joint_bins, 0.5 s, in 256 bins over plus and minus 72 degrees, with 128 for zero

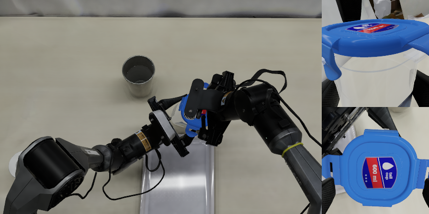R joints 23 90 -71 10 53 -59, 327 -116 202, 26 29 -92, 95 -23 20, 98. L joints -43 123 -49 13 -67 13, 345 -83 141, 59 -80 -7, -78 -54 -31, 76. Camera 16 -19 994, 37 1 -93, 3 -100 0

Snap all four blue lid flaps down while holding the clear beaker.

127 129 132 131 122 124 255 128 128 128 128 128 128 128
